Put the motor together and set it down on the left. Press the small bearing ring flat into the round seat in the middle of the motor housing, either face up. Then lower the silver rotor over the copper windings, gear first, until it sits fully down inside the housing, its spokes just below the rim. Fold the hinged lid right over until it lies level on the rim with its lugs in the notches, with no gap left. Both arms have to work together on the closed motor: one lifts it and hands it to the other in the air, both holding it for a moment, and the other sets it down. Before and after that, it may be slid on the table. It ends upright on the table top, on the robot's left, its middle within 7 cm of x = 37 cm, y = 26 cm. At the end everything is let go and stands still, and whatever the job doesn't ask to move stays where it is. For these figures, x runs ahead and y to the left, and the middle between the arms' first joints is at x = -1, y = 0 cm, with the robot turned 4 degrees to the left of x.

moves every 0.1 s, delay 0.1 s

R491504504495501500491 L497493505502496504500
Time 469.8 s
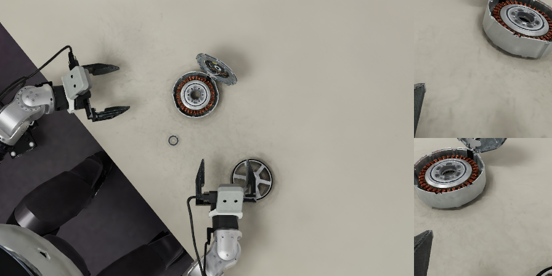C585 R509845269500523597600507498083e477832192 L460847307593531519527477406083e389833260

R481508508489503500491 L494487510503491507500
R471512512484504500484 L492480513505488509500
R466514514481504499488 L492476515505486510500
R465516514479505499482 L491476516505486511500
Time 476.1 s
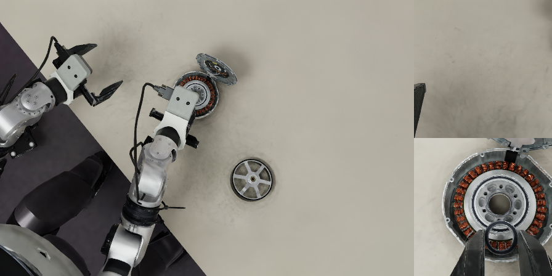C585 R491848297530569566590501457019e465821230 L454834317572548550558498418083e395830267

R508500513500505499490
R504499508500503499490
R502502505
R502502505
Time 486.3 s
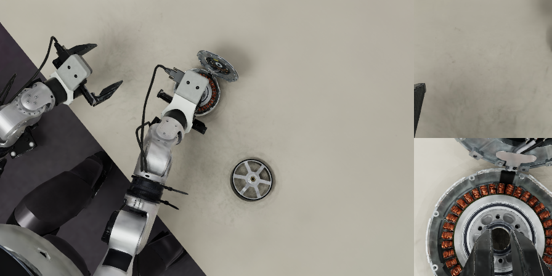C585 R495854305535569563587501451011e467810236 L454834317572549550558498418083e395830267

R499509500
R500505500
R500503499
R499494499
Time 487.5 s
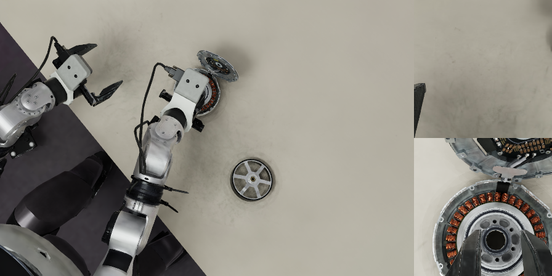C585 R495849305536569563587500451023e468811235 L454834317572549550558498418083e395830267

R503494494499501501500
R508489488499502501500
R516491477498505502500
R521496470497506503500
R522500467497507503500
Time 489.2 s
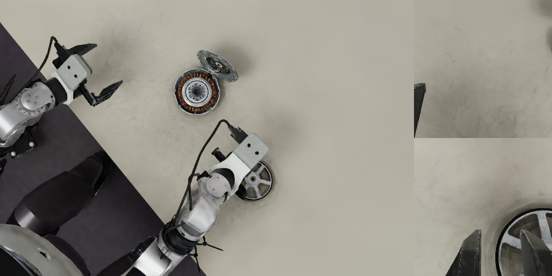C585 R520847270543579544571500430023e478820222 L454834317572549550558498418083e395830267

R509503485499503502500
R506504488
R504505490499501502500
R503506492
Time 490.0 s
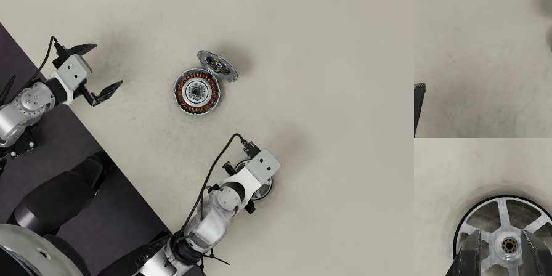C585 R524849263543581540568501426023e481821219 L454834317572549550558498418083e395830267

R501503497
R498503500
R500503498
R501503498
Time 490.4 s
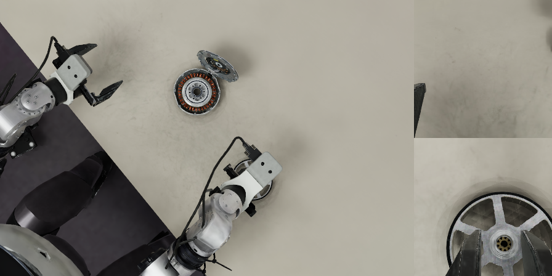C585 R524850263543581541568502426023e481821217 L454834317572549550558498418083e395830267

R501503498
R501502498
hold
hold
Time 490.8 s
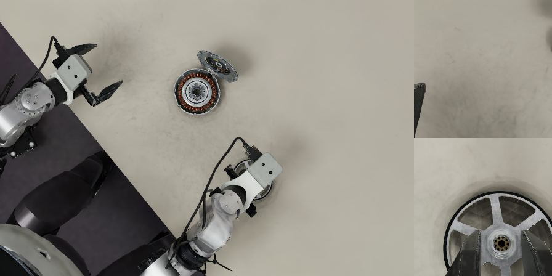C585 R524850262543581540567501426023e481822216 L454834317572549550558498418083e395830267

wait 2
R499504498
R498507498
R498507498
R499502501
R498503501
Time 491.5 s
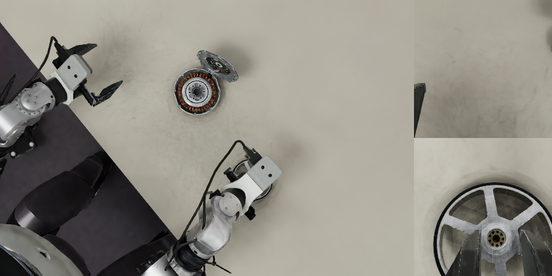C585 R524853261543582539567501426023e481823215 L454834317572549550558498418083e395830267

R498504501
R498506500
R499503501
hold
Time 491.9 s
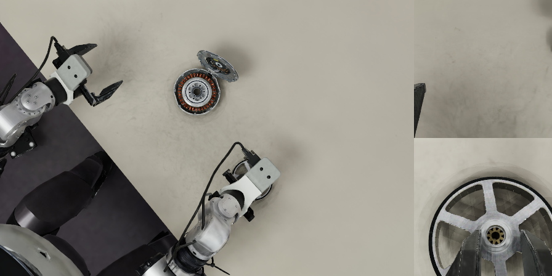C585 R523855260543581539567501426023e480824214 L454834317572549550558498418083e395830267

hold
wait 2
R498499502
R498499504
R498499503
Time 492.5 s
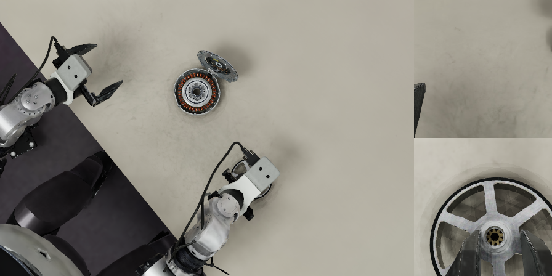C585 R523855261543581540567501426024e480824214 L454834317572549550558498418083e395830267

hold
hold
hold
hold
hold
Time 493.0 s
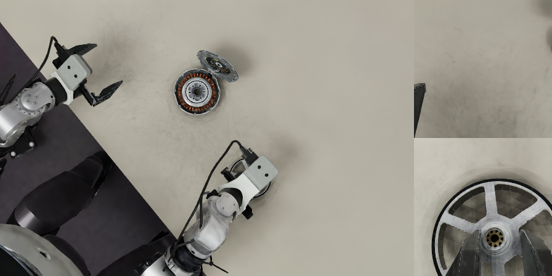C585 R523855261543581540567501426024e480824215 L454834317572549550558498418083e395830267

hold
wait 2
R499500501
R498499502
hold
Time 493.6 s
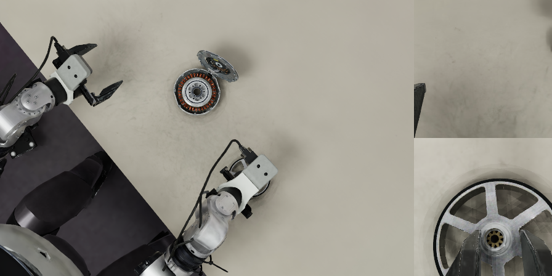C585 R522855262542581540568501426024e480824215 L454834317572549550558498418083e395830267

hold
hold
hold
R499500500
R497501501
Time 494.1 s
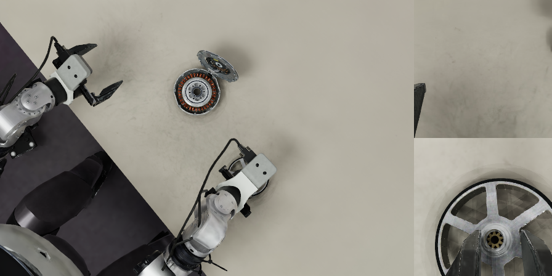C585 R522855262542581540568502426024e479824215 L454834317572549550558498418083e395830267

R498501501
hold
R500501498
R500501498
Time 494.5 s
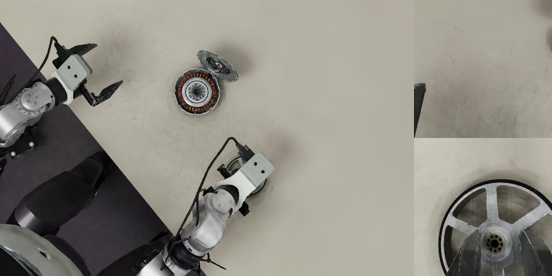C585 R521854263542581541568502427024e479825216 L454834317572549550558498418083e395830267

R500501498
R500501499
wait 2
R498501501
R495501502
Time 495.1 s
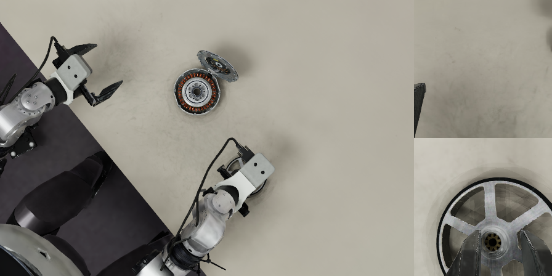C585 R521855262542581540568501426024e479825216 L454834317572549550558498418083e395830267

R496501501
R497501500
hold
hold
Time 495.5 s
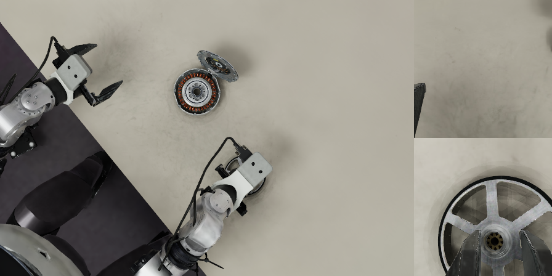C585 R520855263543581541567501426024e478825216 L454834317572549550558498418083e395830267

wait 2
R499495500498497498500
R498489501498495496500
R498489502497490492500
R498491504497486488500
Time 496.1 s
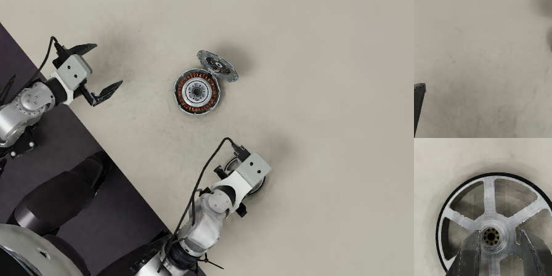C585 R520853262544581540570498428024e478825215 L454834317572549550558498418083e395830267

R496496505496483486500
R493497508497481487500
R494496509497482487500
R494497508498483488500
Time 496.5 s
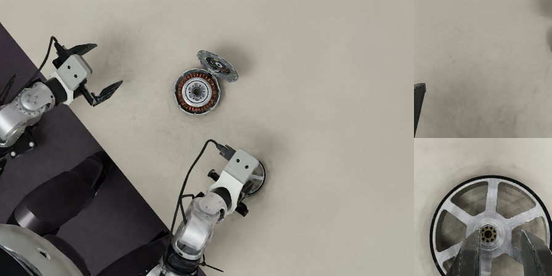C585 R519852262548576544580482443024e481826210 L454834317572549550558498418083e395830267

R495498506499488493500
R497498504500494497500e506497493
R498498503
R500498503
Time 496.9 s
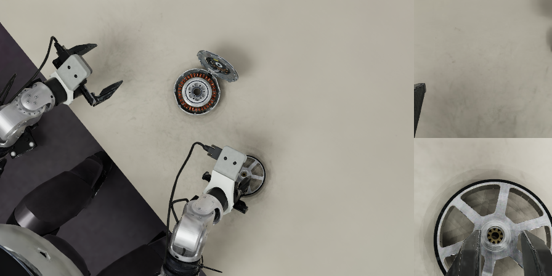C585 R518852263549573548585473454024e483825206 L454834317572549550558498418083e395830267

R501498502
R502498501
R502498501
R502498501
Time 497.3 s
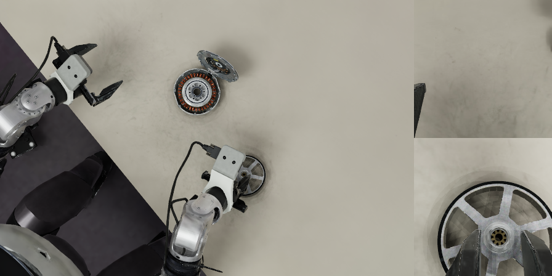C585 R518852263548573548585474455024e484825206 L454834317572549550558498418083e395830267

R501499500
hold
hold
hold
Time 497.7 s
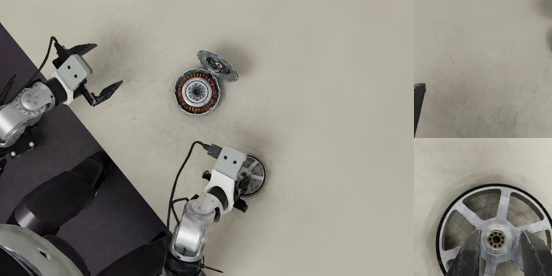C585 R518852263549573549585474454024e484825206 L454834317572549550558498418083e395830267

hold
R500503499
R501506498
R501505499
R500507499
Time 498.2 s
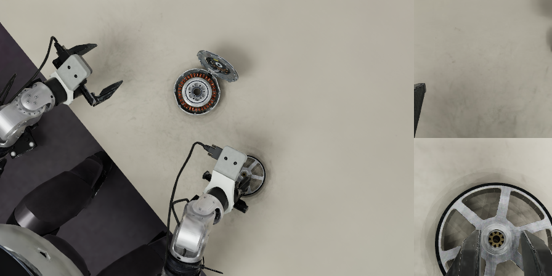C585 R518853263548572549585475454024e484825205 L454834317572549550558498418083e395830267

R500509498
R500507498
R501503499
R501502499
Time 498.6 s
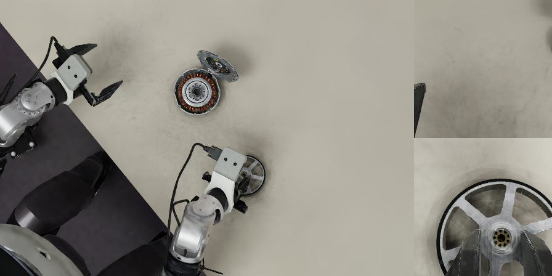C585 R518854263548573550585475454024e483825205 L454834317572549550558498418083e395830267

R501502498
R501502499
R501501499
R501501499
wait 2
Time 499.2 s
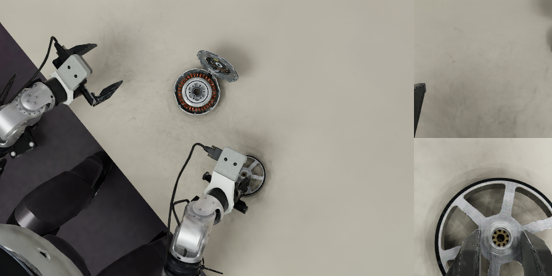C585 R518855263548573549585475454024e483826205 L454834317572549550558498418083e395830267

R501501499
R501502499
hold
hold
hold
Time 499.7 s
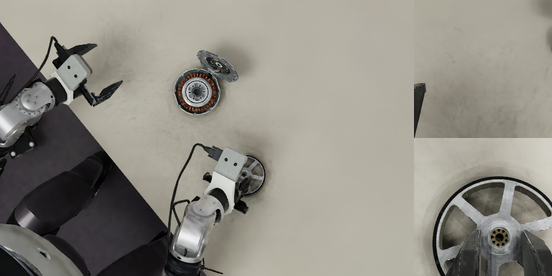C585 R518855263548573549585474454024e483826204 L454834317572549550558498418083e395830267

hold
R500500500500500500476
R500500500500500500476
R500500500500500500484
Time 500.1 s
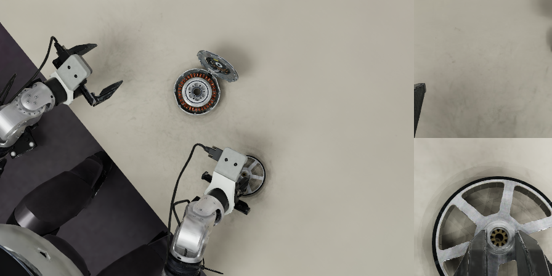C585 R519855263548573549585474454017e483825204 L454834317572549550558498418083e395830267

R500500500500500500484
R500500500500500500484
R499487501502500501490
R498475503505500502490
R491471516507500504490
R484474528508500504490
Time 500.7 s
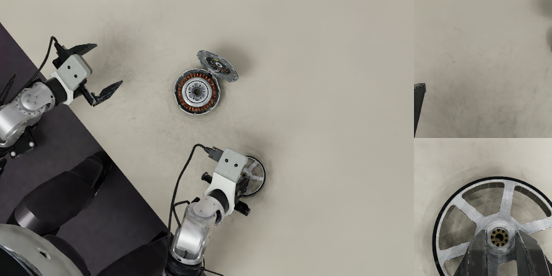C585 R518851263548572550585476453016e483825206 L454834317572549550558498418083e395830267

R479480533507500505490
R481486531506501504490
R481488532506501503490
R481489534506501503490
